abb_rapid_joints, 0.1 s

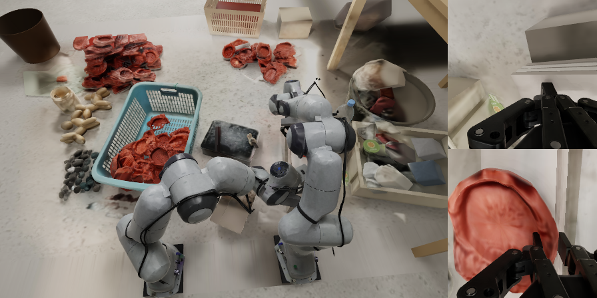R joints -6 36 -2 -96 -9 105 9, 546 -411 91, -45 -11 -88, 18 96 -22, 24. L joints -56 29 -17 -116 -12 173 -33, 216 -379 139, 1 -51 -86, 42 78 -46, 0. Camera -189 11 1248, 53 -2 -85, -8 -100 -3
T_ROB_R: MoveAbsJ [-5.6,35.6,-1.5,-96.1,-8.9,105.4,9.3], vmax, fine, tool0;
T_ROB_R: g_MoveTo 23.9;
T_ROB_L: MoveAbsJ [-55.5,28.7,-17.2,-116.3,-12.1,172.9,-33.5], vmax, fine, tool0;
T_ROB_L: g_MoveTo 0.0;

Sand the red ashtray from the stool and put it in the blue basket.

T_ROB_R: MoveAbsJ [-5.6,30.9,-1.2,-104.2,-8.3,107.7,9.5], vmax, fine, tool0;
T_ROB_R: g_MoveTo 0.4;
T_ROB_L: MoveAbsJ [-55.8,29.6,-17.0,-116.2,-12.1,172.5,-33.6], vmax, fine, tool0;
T_ROB_L: g_MoveTo 0.2;
